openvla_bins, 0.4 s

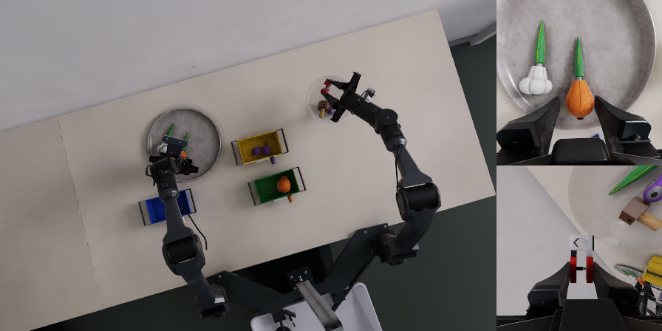R 258 -250 1339, -65 -55 52, -34 83 45, 37. L -243 -12 1448, 3 -10 99, 97 24 -1, 59. Camera 1481, 0 -4 -100

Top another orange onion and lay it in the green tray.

128 128 128 128 128 128 89 129 128 128 126 128 128 103
